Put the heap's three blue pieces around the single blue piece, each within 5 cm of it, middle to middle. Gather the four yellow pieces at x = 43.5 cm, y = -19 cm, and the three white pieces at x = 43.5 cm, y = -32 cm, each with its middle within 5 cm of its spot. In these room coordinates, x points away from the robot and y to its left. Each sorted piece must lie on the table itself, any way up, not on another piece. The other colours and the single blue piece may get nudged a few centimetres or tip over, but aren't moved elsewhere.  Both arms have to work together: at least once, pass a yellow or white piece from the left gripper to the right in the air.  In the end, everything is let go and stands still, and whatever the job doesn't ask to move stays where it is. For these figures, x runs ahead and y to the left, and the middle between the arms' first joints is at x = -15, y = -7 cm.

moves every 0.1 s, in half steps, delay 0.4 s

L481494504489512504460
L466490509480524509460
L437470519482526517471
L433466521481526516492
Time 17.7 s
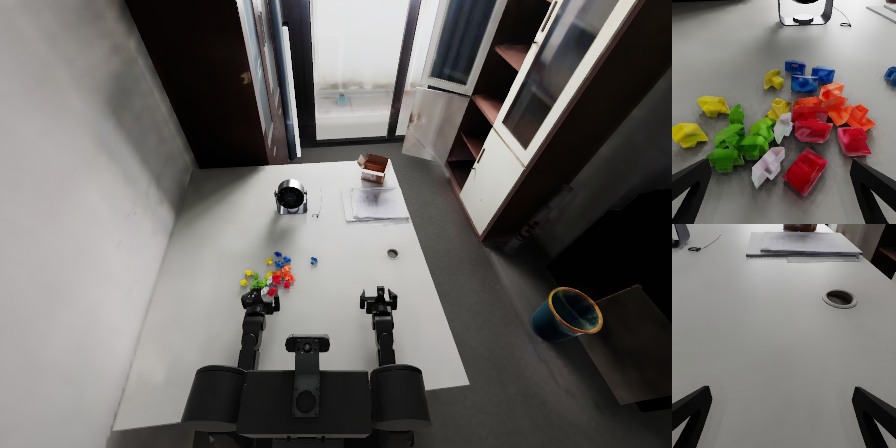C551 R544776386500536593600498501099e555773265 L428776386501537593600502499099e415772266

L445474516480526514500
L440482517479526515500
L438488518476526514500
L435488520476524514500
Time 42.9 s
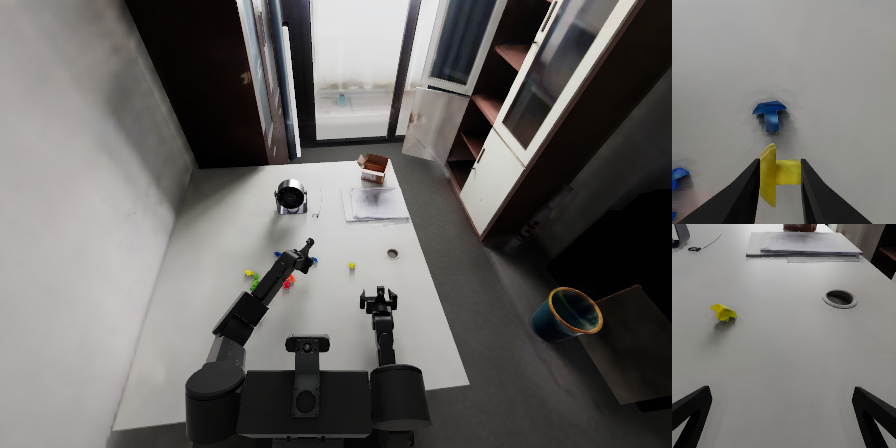C551 R544776386500536593600498501099e555773265 L474775418532584544581500442028e408744337

L581504480503504498500
L577504485
L574508484503502501500
L575516486
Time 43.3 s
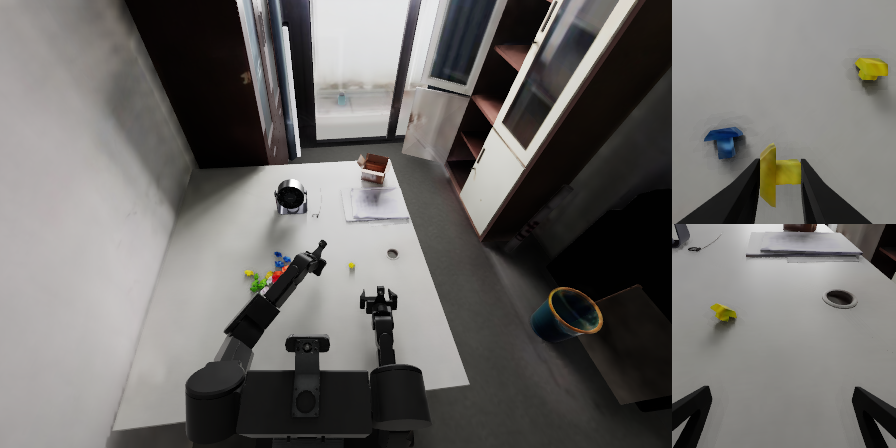C551 R544776386500536593600498501099e555773265 L488774416534582547581500442028e417746338

L573524485503500501500
L569526487
L541522487
L524530497
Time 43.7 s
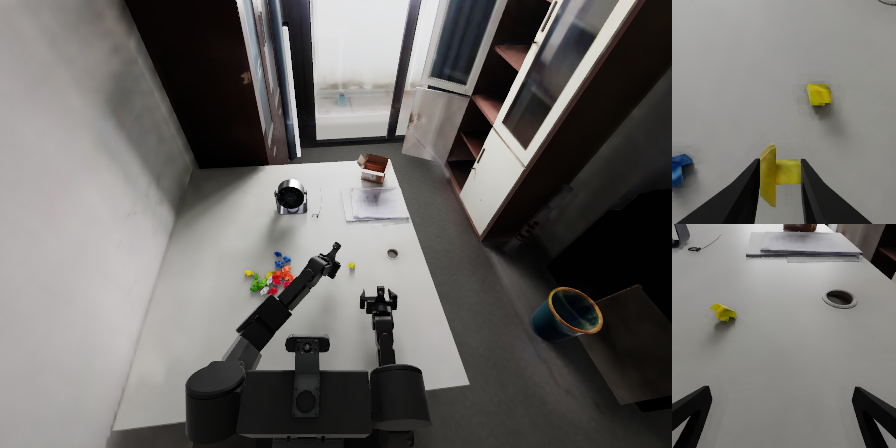C551 R544776386500536593600498501099e555773265 L503773413536579549581500441028e427747339

L515540505502498503500
L515548503
L519542496
L515532498e510492508
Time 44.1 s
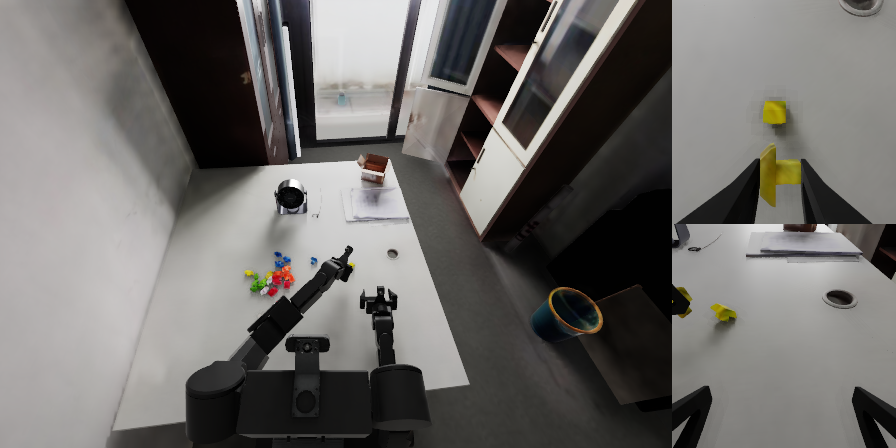C551 R544776386500536593600498501099e555773265 L515775411538578550581499441028e436748339

L507528500e503490510
L503524501
L495514512
L499514510
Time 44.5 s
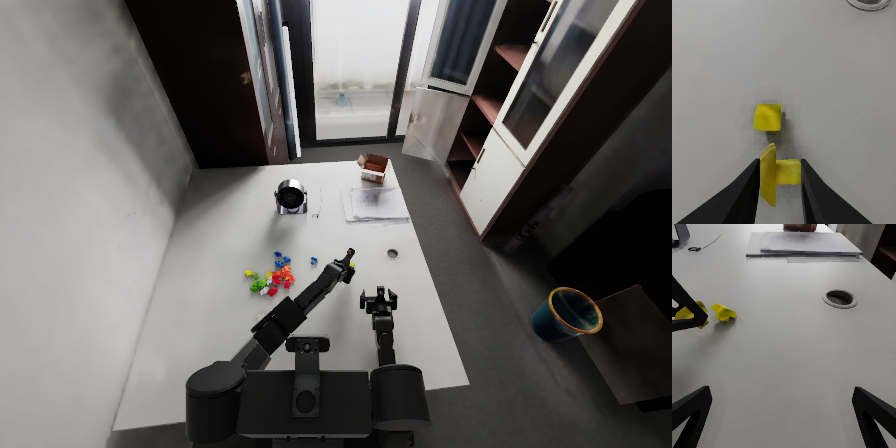C551 R544776386500536593600498501099e555773265 L517781412537577551581499442028e439748338

L501514509
L504510507e499484514
L503506505e499486514
L495504507503502505500
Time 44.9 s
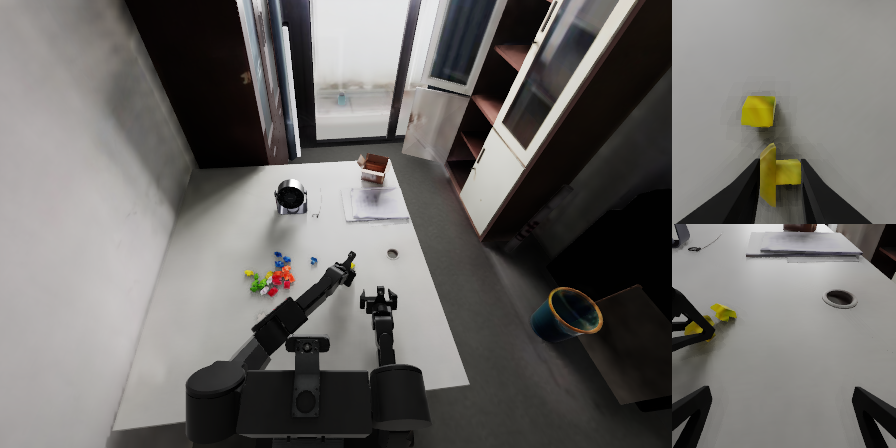C551 R544776386500536593600498501099e555773265 L518785412537578551581500442028e439748339

L493504509
L492504507
L492504507
L494502506
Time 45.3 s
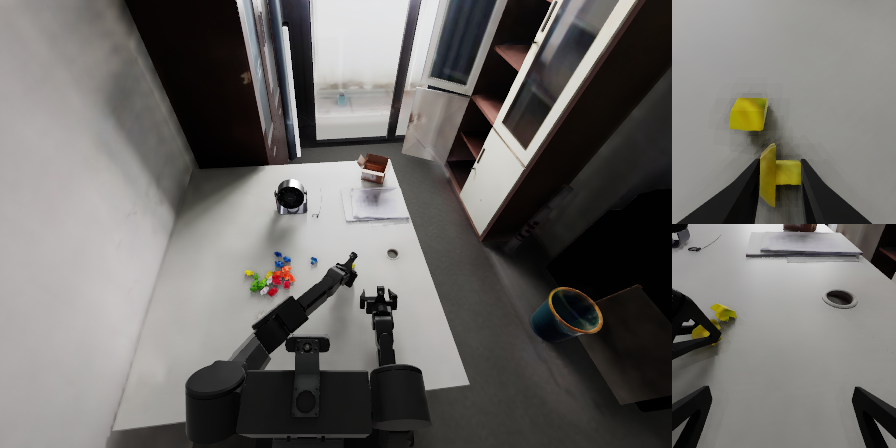C551 R544776386500536593600498501099e555773265 L520786411538578550581499441028e440747340

L494502506
L498502504
hold
hold
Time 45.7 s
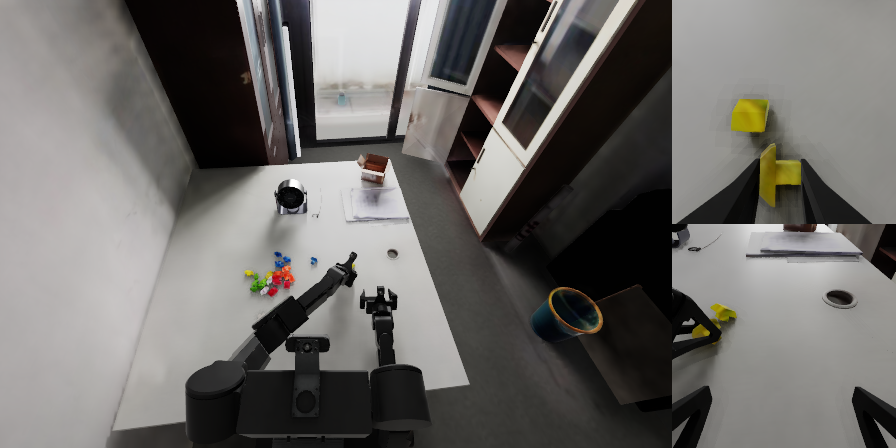C551 R544776386500536593600498501099e555773265 L519786412538577551581499441028e440747340

hold
hold
L499502498500500500514
L499500498500500500514
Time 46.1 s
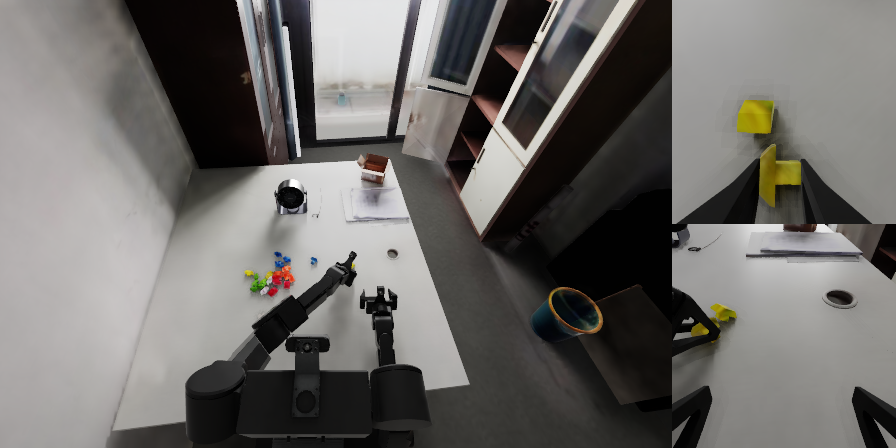C551 R544776386500536593600498501099e555773265 L519787412537578551581500442028e440746340

L502500499500500500509
hold
hold
hold
L500484500
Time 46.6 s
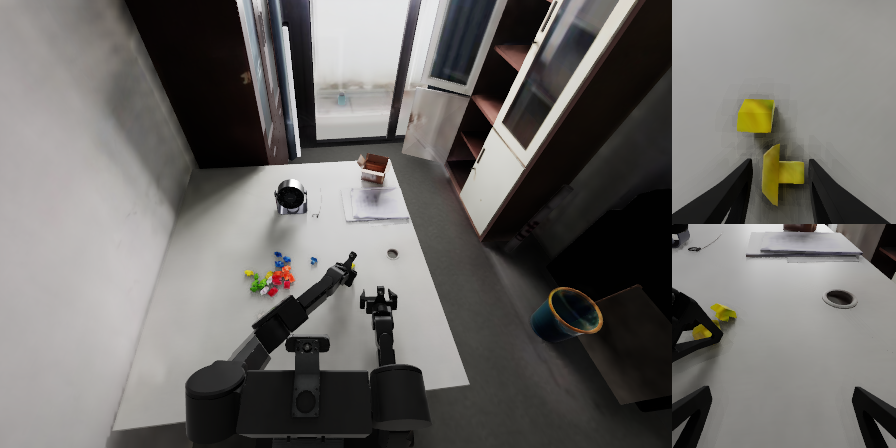C551 R544776386500536593600498501099e555773265 L519787412537578551581500442040e440746340

L501470502
L492434486
L478402474
L454418490507500496527
L440454508502498496527
L428484516497494499516
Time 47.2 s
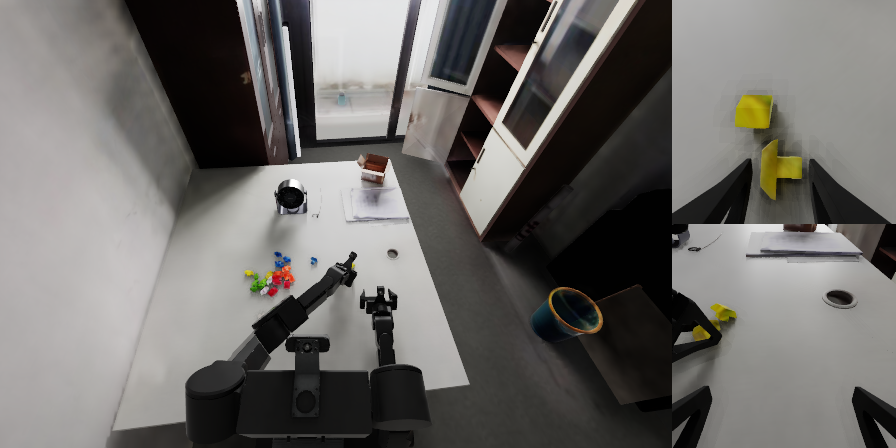C551 R544776386500536593600498501099e555773265 L518786411535580549581500442040e439746340

L423488519497492499500
L430482515496494498500
L435480515496494498500
L430480518497492499500
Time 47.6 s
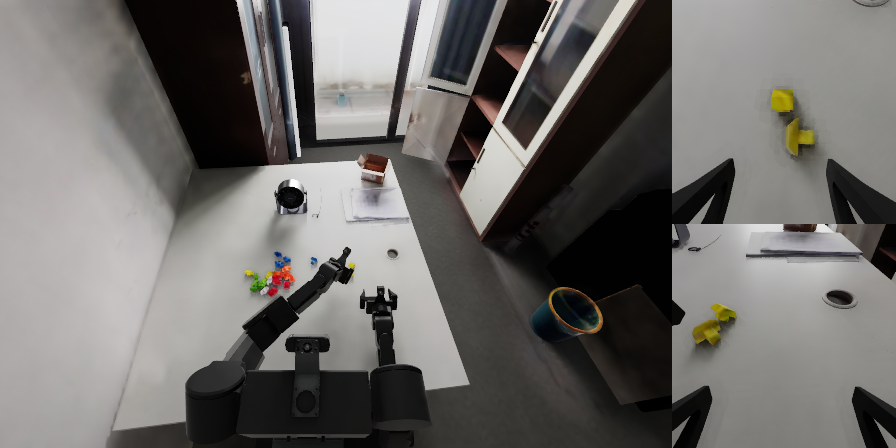C551 R544776386500536593600498501099e555773265 L509775410534579551582502443066e430746340

L428478519497492499500
L430474523499494498500
L428474524499494498500
L427476522499494498500
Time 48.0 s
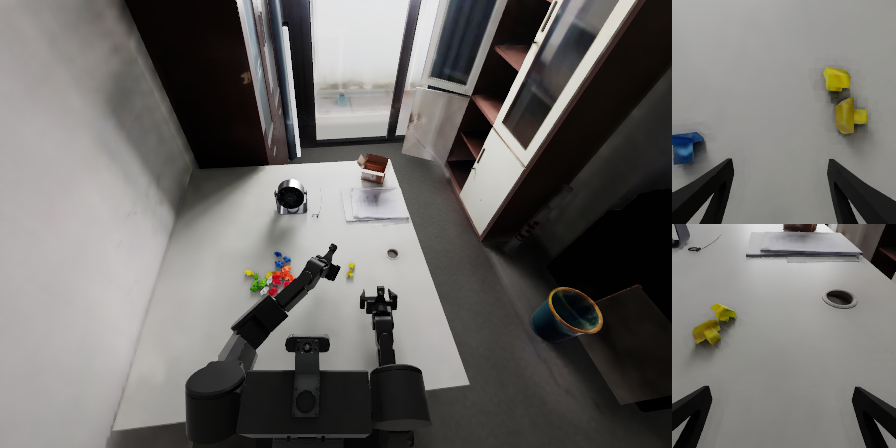C551 R544776386500536593600498501099e555773265 L495775412530582549585501447067e421745339

L429476521499494498500
L429476521497492499500
L427474522497492499500
L430474523499494498500
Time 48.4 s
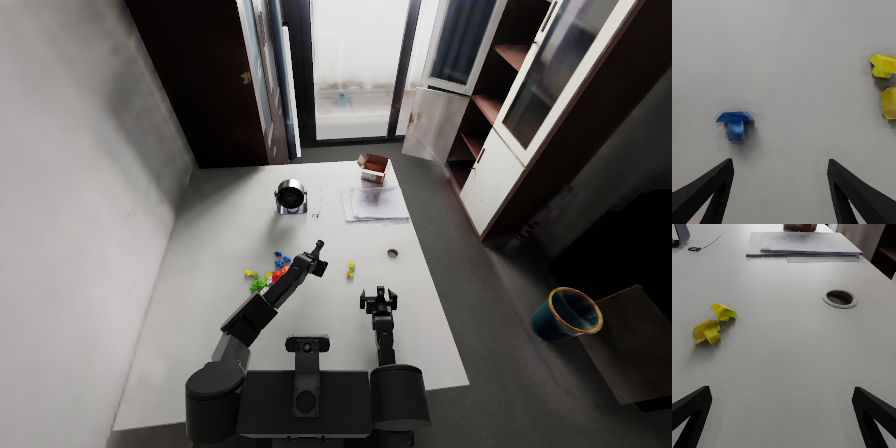C551 R544776386500536593600498501099e555773265 L481773415527584548587501450067e413744339

L424478521497492499500
L423480522497492499500
L425484523498492501500
L418486523497490502500
